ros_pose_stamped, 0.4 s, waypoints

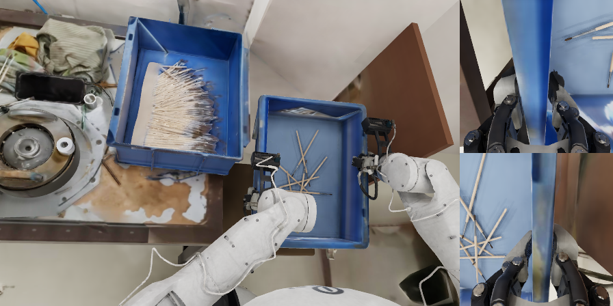R 477 -365 76, 50 -5 -87, -1 -100 5, 13. L 363 -77 18, 36 -8 -93, -6 -100 6, 19. Camera 132 208 850, 39 -22 -89, -1 -97 24
right_pose: {position: {x: 0.4772, y: -0.3648, z: 0.0759}, orientation: {x: 0.966, y: 0.001, z: 0.257, w: 0.027}}
right_gripper: {position: 0.0132}
left_pose: {position: {x: 0.3631, y: -0.0768, z: 0.0183}, orientation: {x: 0.982, y: -0.024, z: 0.183, w: 0.037}}
left_gripper: {position: 0.0186}

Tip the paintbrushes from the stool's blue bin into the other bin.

right_pose: {position: {x: 0.4991, y: -0.3667, z: 0.1892}, orientation: {x: 0.932, y: -0.002, z: 0.361, w: 0.040}}
right_gripper: {position: 0.0000}
left_pose: {position: {x: 0.4001, y: -0.0784, z: 0.1002}, orientation: {x: 0.957, y: -0.029, z: 0.286, w: 0.049}}
left_gripper: {position: 0.0000}
